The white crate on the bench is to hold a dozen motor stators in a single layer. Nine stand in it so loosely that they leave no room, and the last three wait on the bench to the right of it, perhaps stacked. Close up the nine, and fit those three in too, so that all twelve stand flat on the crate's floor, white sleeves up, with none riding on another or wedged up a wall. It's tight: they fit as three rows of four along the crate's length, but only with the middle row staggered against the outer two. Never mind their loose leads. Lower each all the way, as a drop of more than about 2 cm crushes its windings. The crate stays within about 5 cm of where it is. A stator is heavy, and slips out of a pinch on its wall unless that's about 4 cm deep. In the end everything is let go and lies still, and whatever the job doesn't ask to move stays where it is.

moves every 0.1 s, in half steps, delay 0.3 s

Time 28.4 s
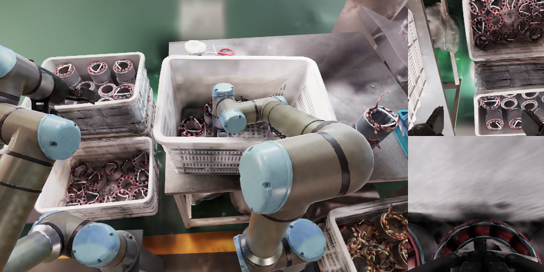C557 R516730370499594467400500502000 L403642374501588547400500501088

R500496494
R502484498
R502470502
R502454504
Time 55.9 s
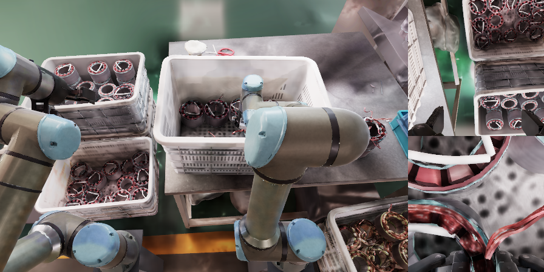C557 R544738408500600500403500524023 L403642374501588547400500501088

R500506498
R500506500
R500506498
R500508498
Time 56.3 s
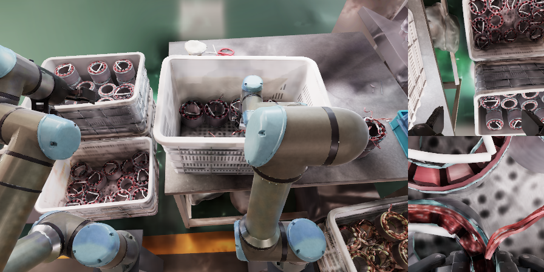C557 R544739408500600500403500524023 L403642374501588547400500501088

R500508498
R500508498
R500500500
R500500500
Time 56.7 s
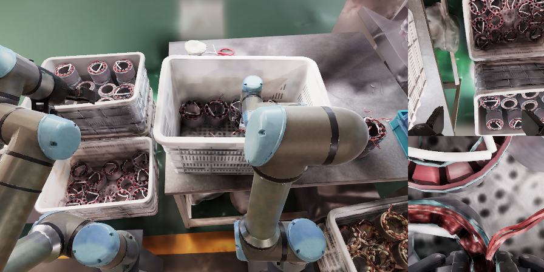C557 R544739408500600500403500524023 L403642374501588547400500501088

hold
hold
hold
R500500500502500500514
R500500500502500500510
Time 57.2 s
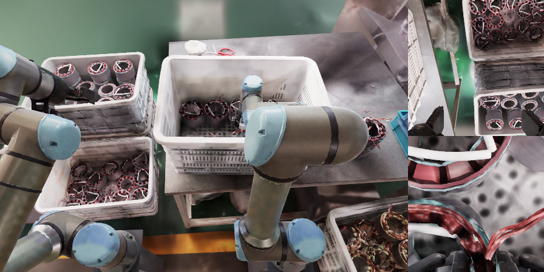C557 R544739408500600500403500524023 L403642374501588547400500501088

R500500500502500500510
hold
hold
hold
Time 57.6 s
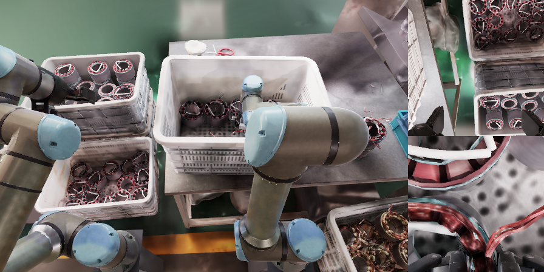C557 R544739408500600501403500524032 L403642374501588547400500501088

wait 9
R504488502
R508478504
R510478506
R510488508
R508496508
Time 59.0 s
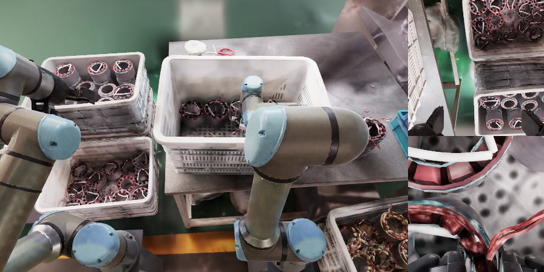C557 R544739408500600501403500524033 L403642374501588547400500501088

R508498506
R508498504
R508498504
R506498504
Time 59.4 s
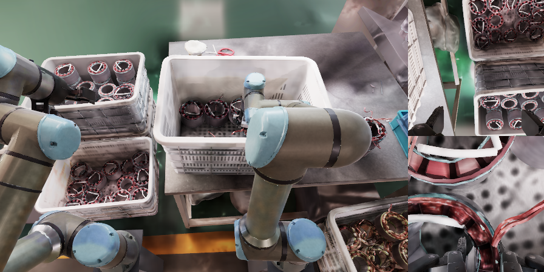C557 R545737409500600501403499524034 L403642374501588547400500501088

R504498502
R500500502
R496500502
R496484502
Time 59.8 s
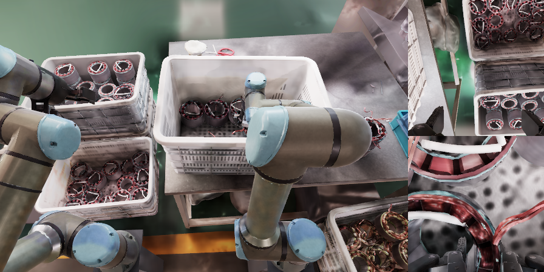C557 R546737409500600501403499524034 L403642374501588547400500501088

R496470502
R500442502
R500426502
R500400502500494500500
R502386500500486500500
R518378499502482500500
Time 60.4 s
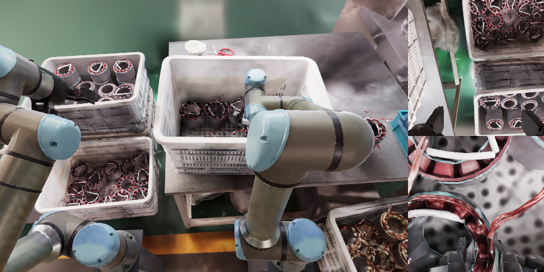C557 R546731409500600500403500524034 L403642374501588547400500501088

R532382495502482500500
R556394488502482498500
R573404485500482498500
R587412481500482500510
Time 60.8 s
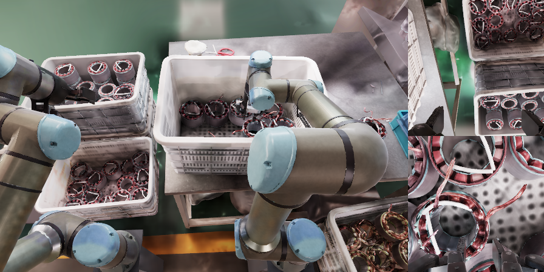C557 R548711409499600500401499516034 L403642374501588547400500501088

R587414483500482500510
R587414481502482500509
R587414481502482500500
R589412481500482500500
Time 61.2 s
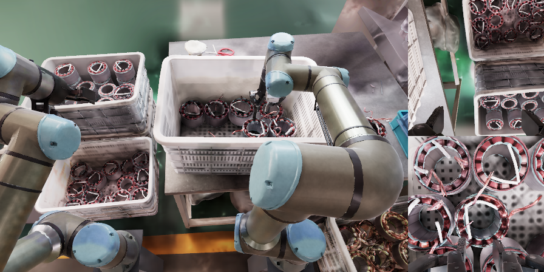C557 R561694406500600500400500505039 L403642374501588547400500501088

R587414481500482500500
R587414481500482500500
R587416479502482500500
R587414481500482500500
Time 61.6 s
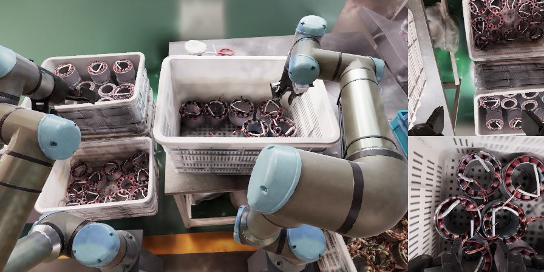C557 R577679403499600500400499493043 L403642374501588547400500501088

R587414479500482498500
R587414481500482498500
R589416479500482500500
R573432485500482500500
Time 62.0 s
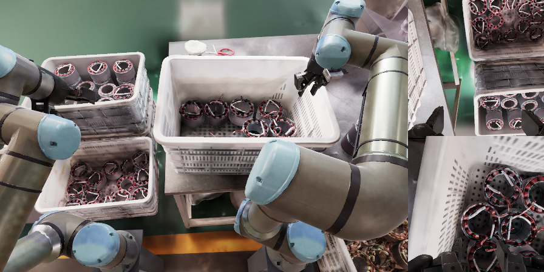C557 R593663399499600500402499481043 L403642374501588547400500501088

R554448488500482500500
R524474493500488500500
R512486496
hold
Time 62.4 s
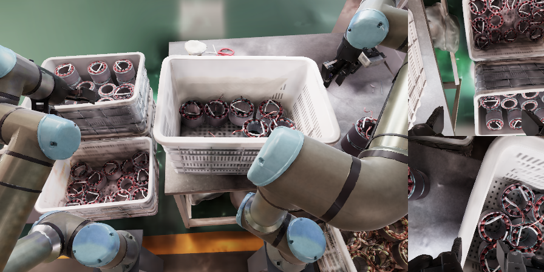C557 R608649396500600500405500470043 L403642374501588547400500501088

hold
hold
hold
R516514503500498500500
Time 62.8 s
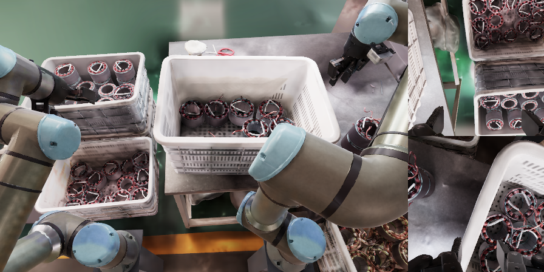C557 R610647396499600500406500467043 L403642374501588547400500501088

R558558510500494500500
R616616514500488500500
R662668504500484500500
R683698481500482500500
R676708455500482500500
R653694436500482500500
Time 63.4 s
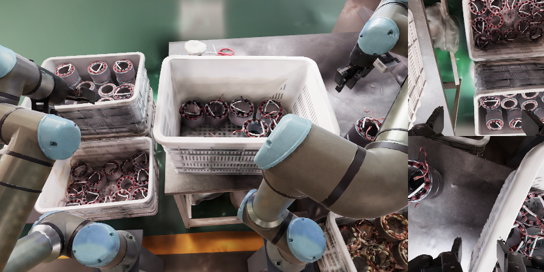C557 R624660397500600500408500462043 L403642374501588547400500501088

R615658434500484500500
R568602451498490500500
R527546477
R506512494
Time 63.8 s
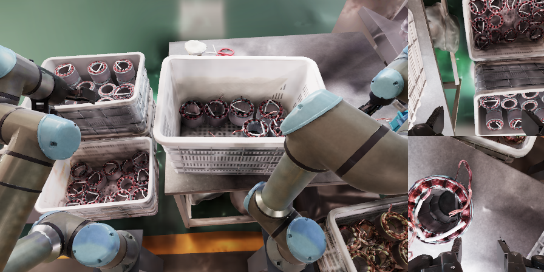C557 R654696389500600500413500451043 L403642374501588547400500501088

hold
hold
hold
hold
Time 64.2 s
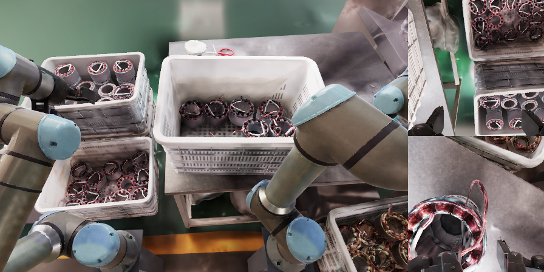C557 R660705385500600500414499449043 L403642374501588547400500501088

R496506508500510500500
R493510516500522500500
R493520514500530500500
R498524506500530500500
R498530500500518500500
R498530500500508500500
R498530500
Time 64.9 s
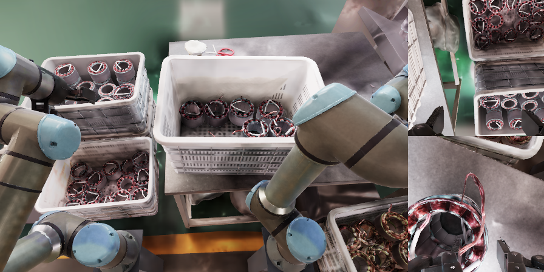C557 R660708387500600500408500461043 L403642374501588547400500501088

R498530500
R498530500
R498528500
R498520500
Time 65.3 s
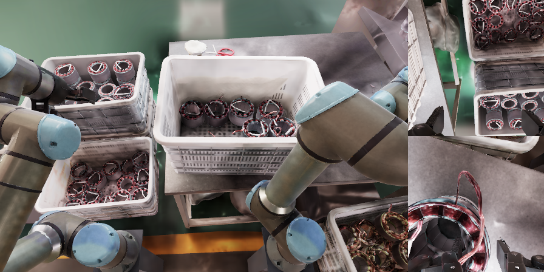C557 R660713387500600500406500466043 L403642374501588547400500501088

R498518500
R498518500
R498520498
R498514498
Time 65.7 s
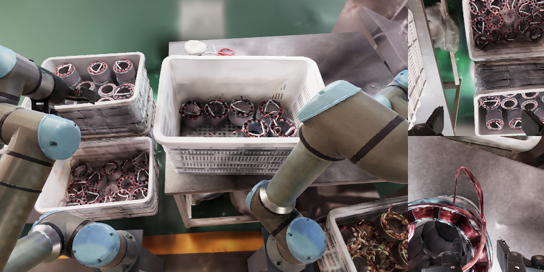C557 R660717387500600500406500466043 L403642374501588547400500501088

R498512500
R500514500
R498516500
R498514498
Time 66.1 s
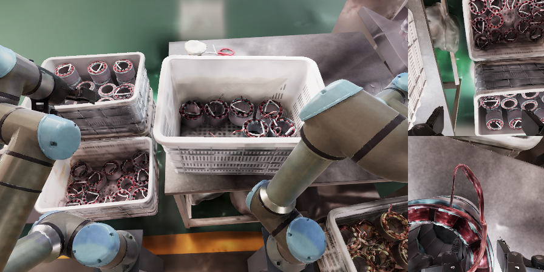C557 R660720387500600500406500466043 L403642374501588547400500501088

R498510498
R498510500
R500510500
R500508500
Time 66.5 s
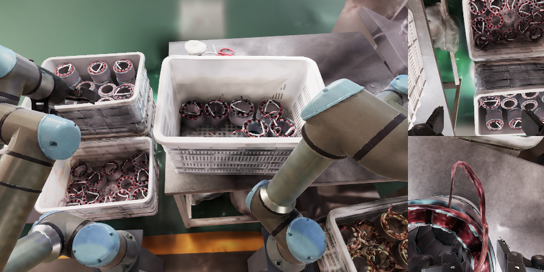C557 R660722387500600500406500466043 L403642374501588547400500501088

R498504498
R498500498500500500460
R498500498500500500460
R500498500500500500460
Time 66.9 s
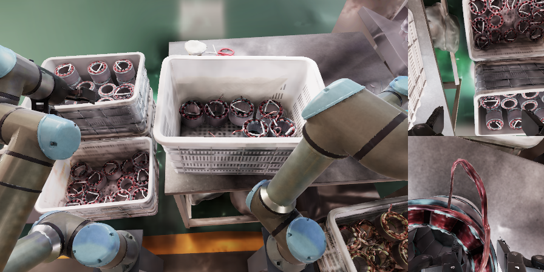C557 R660723387500600500406500466043 L403642374501588547400500501088

R500498500500500500474
R500496500500500500476
R500494500500500500476
R500492500500500500476
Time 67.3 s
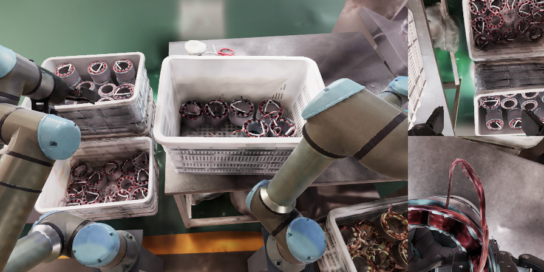C557 R659724387500600500406500466024 L403642374501588547400500501088

R500490500
R502486500
R504482502
R506480504
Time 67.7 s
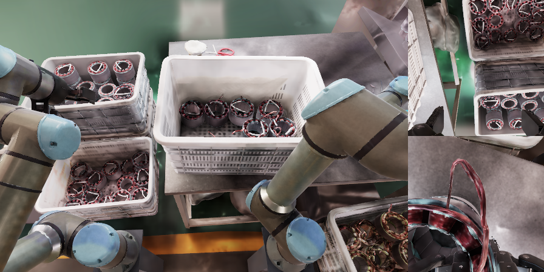C557 R659723387499600499406499466023 L403642374501588547400500501088

R506480504
R504486504
R504488504
R504492504
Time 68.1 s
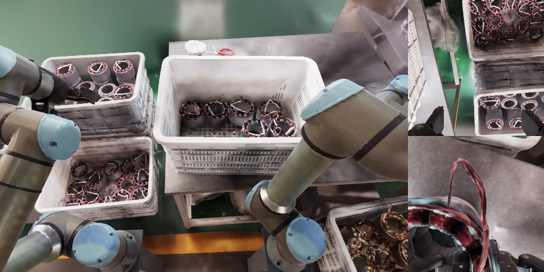C557 R659722386499600499406498466024 L403642374501588547400500501088

R504492504
R504492504
R504492504
R504494504
R504496502
R502498502
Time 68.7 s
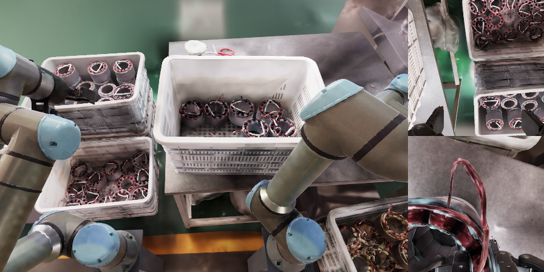C557 R659721386499600499406499466023 L403642374501588547400500501088

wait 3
R500492500500498500490
R500486500500496500490
R500474500
R500468498500494500490
R500456500
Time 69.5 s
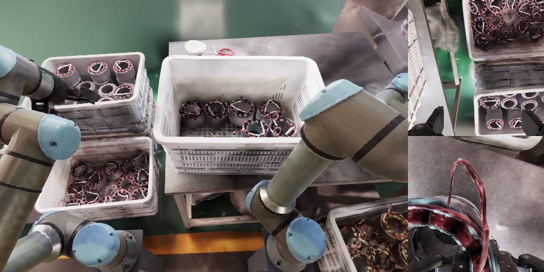C557 R659720387500600500406500466023 L403642374501588547400500501088

R498452498500494500490
R500446500500494500490
R498444498500494500490
R498436500500494500490
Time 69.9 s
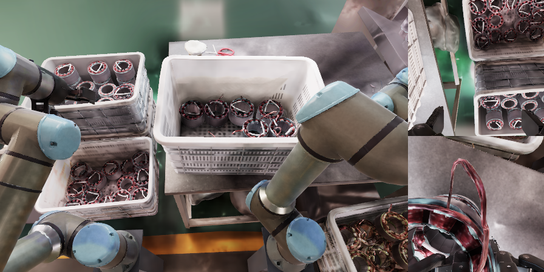C557 R660713387500600500407500463023 L403642374501588547400500501088

R494432500
R490426502500494500490
R484422501
R474418503500494500490
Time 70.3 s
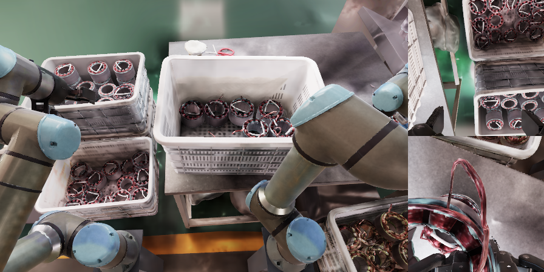C557 R659702387500600500409500459023 L403642374501588547400500501088

R466418505500494502490
R454422506500494502490
R450426508500494500490
R440434508
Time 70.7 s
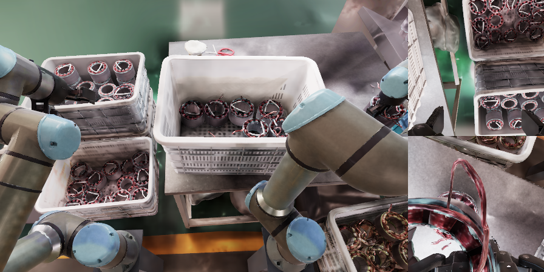C557 R656687387500600500410500457023 L403642374501588547400500501088

R436438510500494500490
R428444509
R426446511500494500490
R424450509498496500490
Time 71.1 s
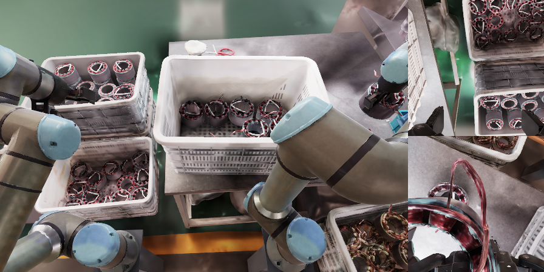C557 R646674389500600500411500454023 L403642374501588547400500501088

R426450511498494500490
R426450511500494500490
R426450511
R424450509500496502490
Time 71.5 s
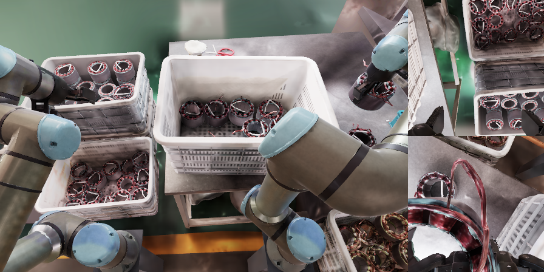C557 R633664391500600500413500451023 L403642374501588547400500501088

R426450511498496502490
R424450511498494500490
R426450511500494500490
R426450509500494500490
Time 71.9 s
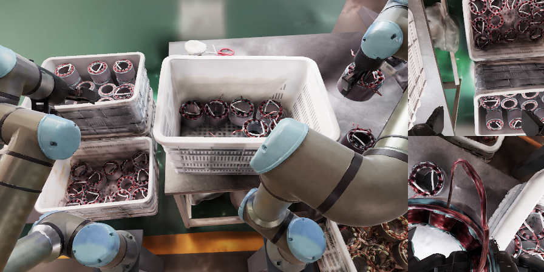C557 R619655393500600500415500448023 L403642374501588547400500501088

R426450509
R424450511500494500490
R426452509
R436458510500494500490
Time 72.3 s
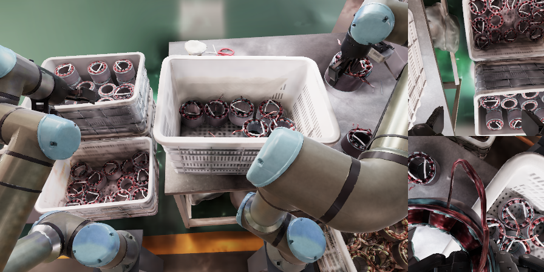C557 R605645395500600500417500445023 L403642374501588547400500501088

R444466508498496500490
R470482505
R488496502
R502506500
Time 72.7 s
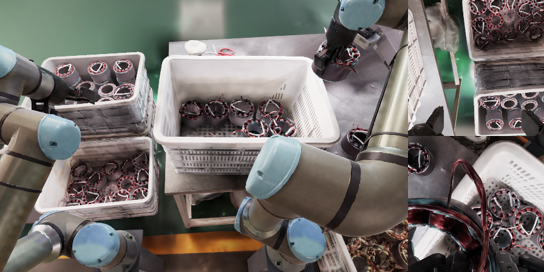C557 R592636397500600501418501442023 L403642374501588547400500501088

R502506500
R502504500
R502504500
R502504500
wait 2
R498504502
R492512510500504502490
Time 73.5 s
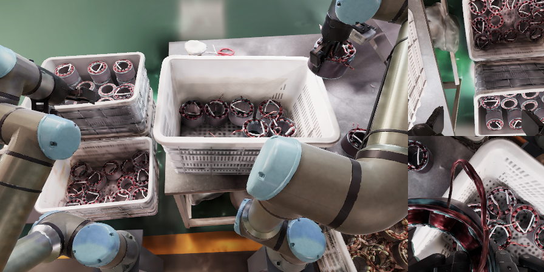C557 R590635397500600500419500442023 L403642374501588547400500501088

R481526521500508500490
R471540533500514500490
R460554541500518500490
R452566546500524500490
R440576550500526500490
R428586551500530500490
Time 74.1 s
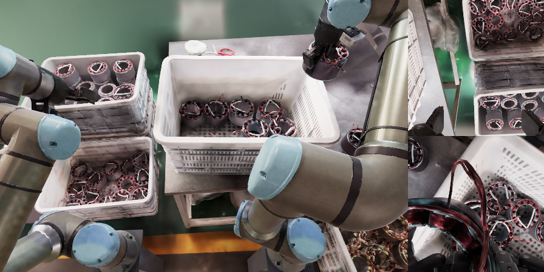C557 R586640401500600500415500447023 L403642374501588547400500501088

R418594549500532500490
R408602545500534500490
R402608538500534500490
R395612530500536500490
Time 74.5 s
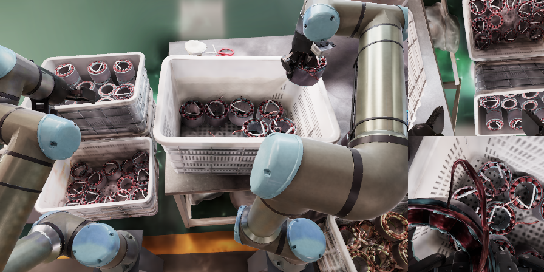C557 R575654410500600499407500462023 L403642374501588547400500501088

R389614522502538500490
R387612512502538500490
R388612502500536500490
R390606492500534500490
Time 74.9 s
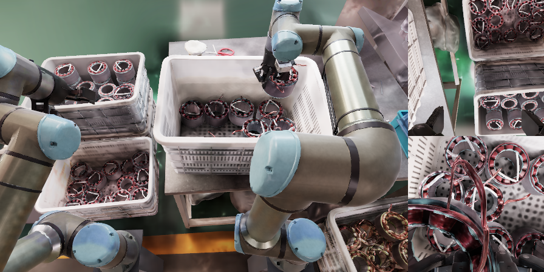C557 R557674417500600500401500484023 L403642374501588547400500501088

R395602484500534500490
R403594476500532500490
R413588473500530500490
R423576471500526500490
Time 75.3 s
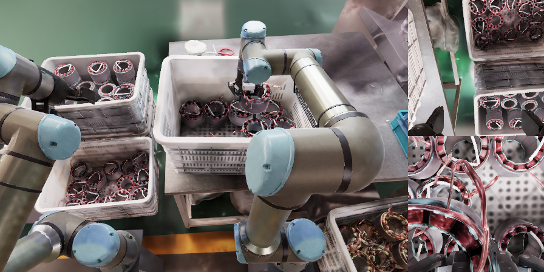C557 R537695417500600500400500507023 L403642374501588547400500501088

R433566471500522500490
R447552474500516500490
R461540479500512500490
R476522487500508500490
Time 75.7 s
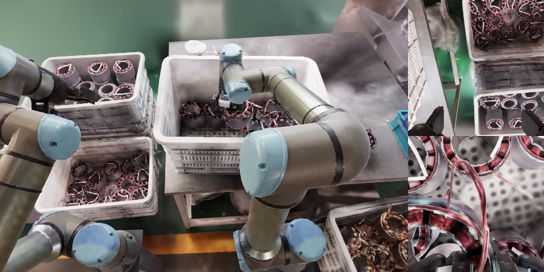C557 R521710412500600500403500525023 L403642374501588547400500501088

R490510494
hold
hold
hold
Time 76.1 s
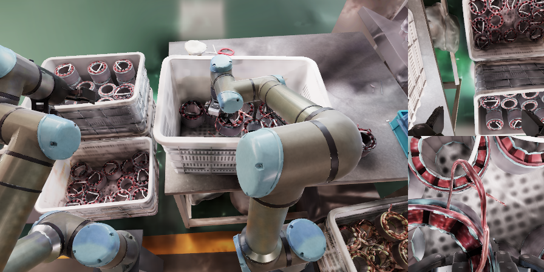C557 R514717409500600500405500533023 L403642374501588547400500501088

hold
R500506500
R500514500
R500520500
R500522500
R500522500
R500522500
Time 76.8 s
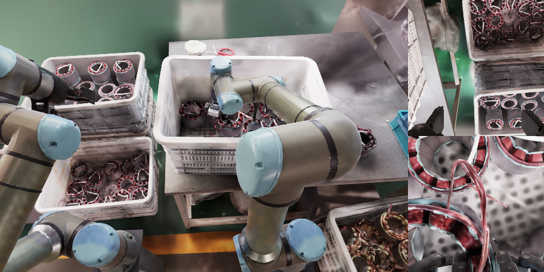C557 R514718409500600500406500533023 L403642374501588547400500501088

R500522500
R500520500
R500520498
R500520498
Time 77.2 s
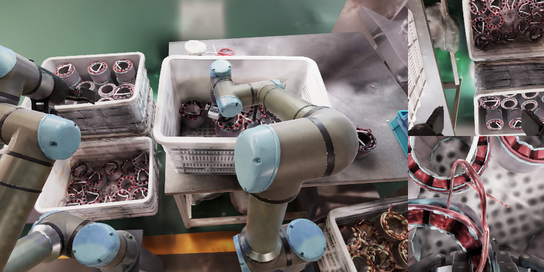C557 R514722409500600500406500533023 L403642374501588547400500501088

R500522500
R500522500
R500522500
R500522498
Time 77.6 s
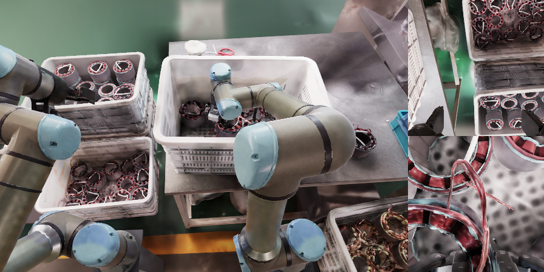C557 R514726409500600500406500533023 L403642374501588547400500501088

R500522500
R500520500
R500520500
R500520498
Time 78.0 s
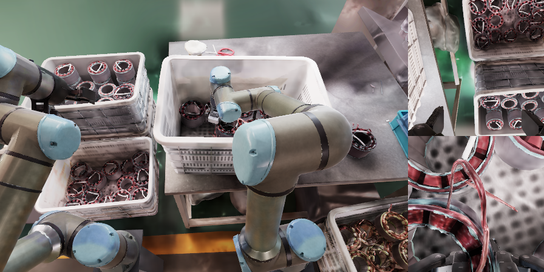C557 R514729409500600500406500533023 L403642374501588547400500501088

R500516498
R500514500
R500512500
R500514498
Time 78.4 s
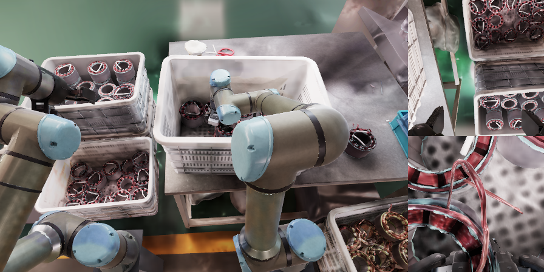C557 R514733409500600500406500533023 L403642374501588547400500501088

R500512498
R500512500
R500512500
R500512500
